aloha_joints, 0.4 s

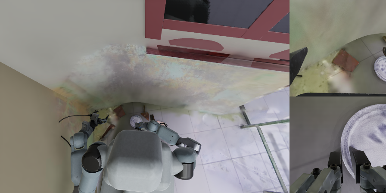R joints -50 64 -39 84 -2 -26 -28, 233 78 22, 3 55 -84, 100 -6 -1, 13. L joints 117 -76 -72 -135 -19 33 38, 287 336 358, 76 -21 -61, -25 -97 2, 101. Camera 71 -17 1433, 34 2 -94, 8 -100 1
[2.050, -1.330, -1.263, -2.358, -0.340, 0.579, 0.667, 1.00, -0.871, 1.118, -0.680, 1.465, -0.032, -0.455, -0.482, 0.13]

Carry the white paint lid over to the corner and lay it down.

[2.050, -1.330, -1.263, -2.358, -0.340, 0.579, 0.667, 1.00, -0.874, 1.122, -0.683, 1.450, -0.036, -0.446, -0.479, 0.00]
